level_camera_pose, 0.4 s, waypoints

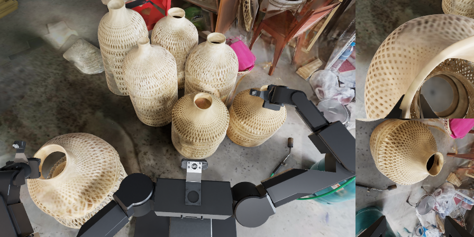R 429 815 586, 16 84 52, 24 -55 80, 55. L -542 805 279, -9 77 62, 100 7 6, 12. Camera 1683, 0 86 51, 100 0 0
R607704396516584552524445580055 L365701320491577562600507506012

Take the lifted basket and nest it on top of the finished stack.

R607704396516584552524445580056 L365705320491578563600507506000
